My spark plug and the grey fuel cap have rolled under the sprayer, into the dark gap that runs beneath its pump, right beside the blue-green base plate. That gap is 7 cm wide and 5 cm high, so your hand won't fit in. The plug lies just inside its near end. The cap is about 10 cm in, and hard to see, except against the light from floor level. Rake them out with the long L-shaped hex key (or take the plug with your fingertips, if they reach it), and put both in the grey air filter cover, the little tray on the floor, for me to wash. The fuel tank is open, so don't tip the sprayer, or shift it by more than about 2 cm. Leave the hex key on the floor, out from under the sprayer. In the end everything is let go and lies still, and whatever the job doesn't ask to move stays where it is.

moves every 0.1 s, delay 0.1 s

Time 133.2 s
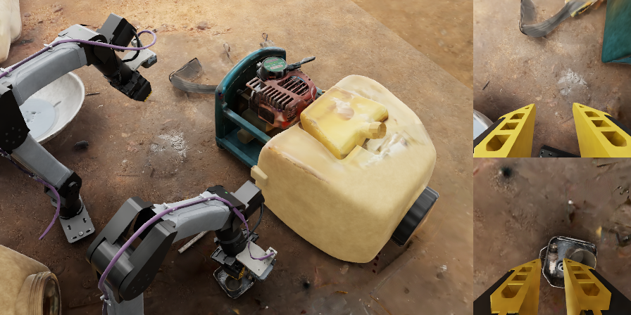C554 R507745339525594476438497422028 L436706450525591532578500437047

R501427507503500498521
R500422507504500497517
R497431503503500498518
R494442501502500499510
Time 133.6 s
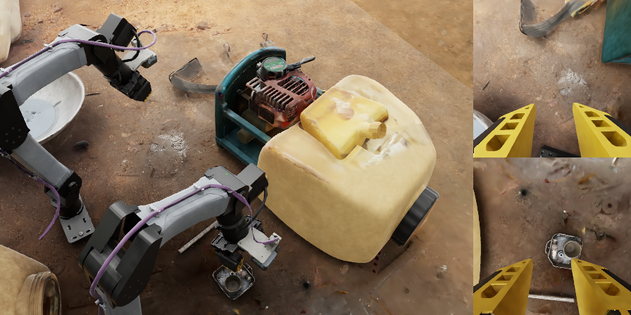C554 R508729341524594476438496422053 L436706450525591532578500437047

R493459501502500499505
R494471501502500498500
R496478503504500497500
R500479505505501496500
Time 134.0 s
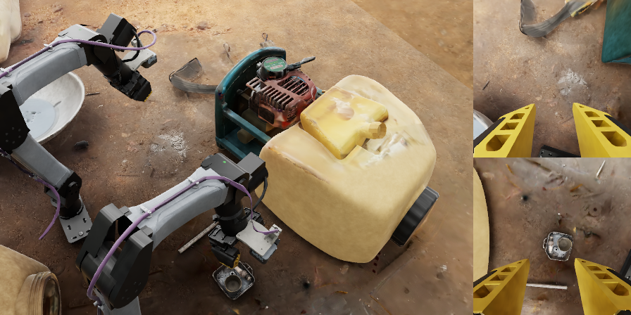C554 R506722340522594474438492422060 L436706450525591532578500437047

R501479506506501495500
R502479507506501495500
R502481507506500495500
R502488505504500497500
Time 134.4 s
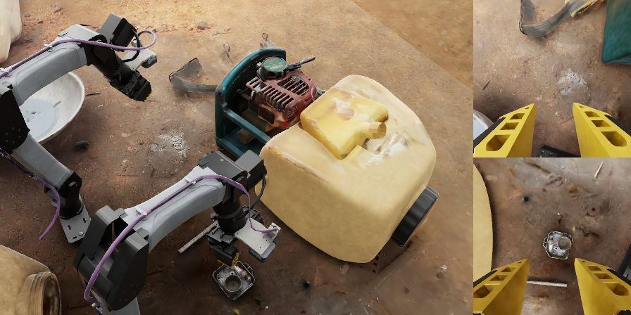C554 R506718340524594476438496422060 L436706450525591532578500437047

R501496502
hold
R500502501
R500502501
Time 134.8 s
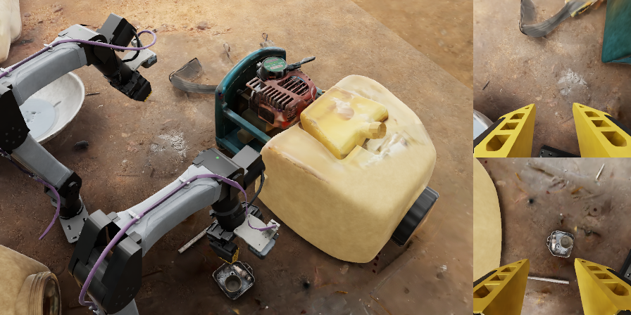C554 R506716341526594478438499422060 L436706450525591532578500437047

R501502501
R500502501
R500501501
hold
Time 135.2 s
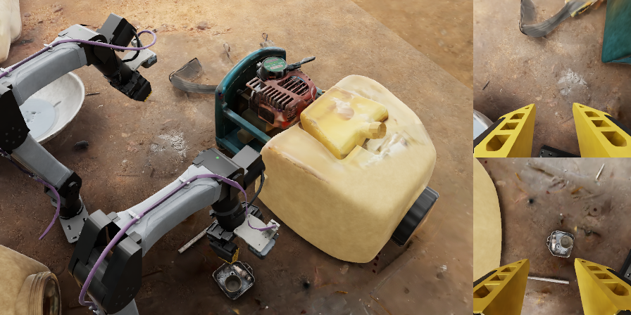C554 R506716341526594478438499422060 L436706450525591532578500437047

hold
hold
hold
hold
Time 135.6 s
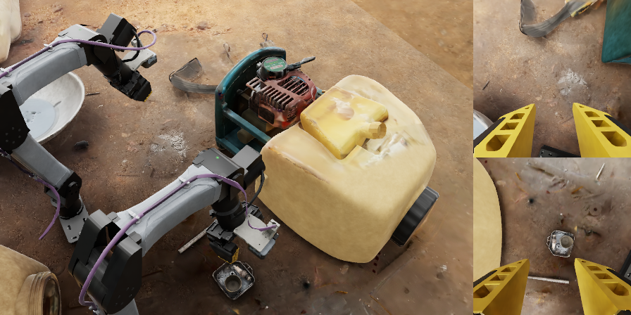C554 R506716341526594478438499422060 L436706450525591532578500437047

hold
hold
hold
hold
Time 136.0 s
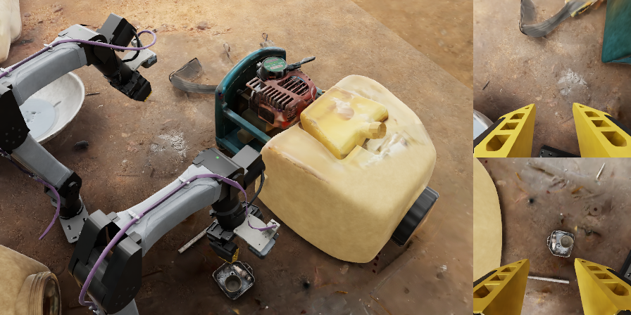C554 R506716341526594478438499422060 L436706450525591532578500437047

hold
hold
hold
hold
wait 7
done
